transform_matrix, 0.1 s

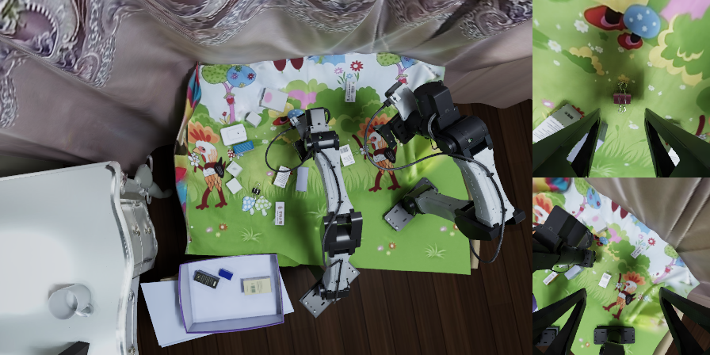R 276 -239 327, 50 -1 -86, -1 -100 0, 98. L 384 -82 62, 14 -3 -99, -26 -97 -1, 59. Camera 335 159 1288, 6 -6 -100, -70 -71 0
right matrix: 0.864 -0.015 0.503 0.276 -0.012 -1.000 -0.009 -0.239 0.503 0.002 -0.864 0.327; gripper: 0.098
left matrix: 0.954 -0.261 0.144 0.384 -0.259 -0.965 -0.033 -0.082 0.148 -0.006 -0.989 0.062; gripper: 0.059

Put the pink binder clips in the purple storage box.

right matrix: 0.864 -0.014 0.503 0.276 -0.011 -1.000 -0.009 -0.239 0.503 0.002 -0.864 0.327
left matrix: 0.954 -0.261 0.146 0.384 -0.260 -0.965 -0.030 -0.082 0.149 -0.009 -0.989 0.062; gripper: 0.060
